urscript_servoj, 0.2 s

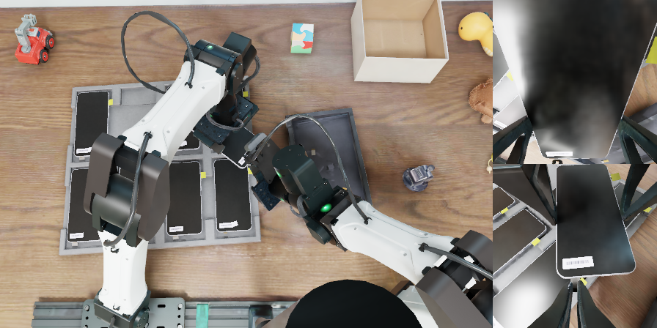R joints 41 86 34 13 -5 -1, 286 11 91, 53 56 -63, 71 -70 -3, 7. L joints -26 123 104 -74 6 -76, 356 62 92, -8 -7 -99, 78 -63 -2, 76. Camera 18 15 885, 33 1 -94, 0 -100 -2
servoj([0.7129, 1.4923, 0.5920, 0.2209, -0.0867, -0.0256]) # right
rq_move(236) # right
servoj([-0.4624, 2.1436, 1.8079, -1.2844, 0.1020, -1.3304]) # left
rq_move(45) # left

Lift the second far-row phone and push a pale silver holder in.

servoj([0.6823, 1.5247, 0.6669, 0.1431, -0.1680, -0.1032]) # right
rq_move(255) # right
servoj([-0.4624, 2.1436, 1.8079, -1.2861, 0.1037, -1.3301]) # left
rq_move(88) # left
